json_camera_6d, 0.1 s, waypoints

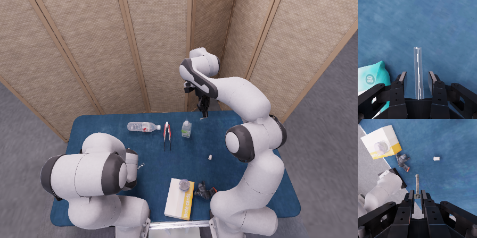R 141 -28 1048, 17 92 35, 47 -39 79, 11. L -272 285 1175, 22 32 92, 59 71 -39, 35. Camera 1205, -1 -56 -83
{"right": {"position": [0.141, -0.028, 1.048], "rotation": [-0.864, -0.035, 0.502, 0.474, -0.389, 0.790], "gripper": 0.011}, "left": {"position": [-0.272, 0.285, 1.175], "rotation": [0.778, -0.627, 0.038, 0.590, 0.708, -0.388], "gripper": 0.035}}

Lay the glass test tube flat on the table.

{"right": {"position": [0.141, -0.028, 1.047], "rotation": [-0.862, -0.031, 0.505, 0.477, -0.386, 0.790], "gripper": 0.000}, "left": {"position": [-0.272, 0.291, 1.184], "rotation": [0.744, -0.668, 0.033, 0.624, 0.675, -0.394], "gripper": 0.035}}
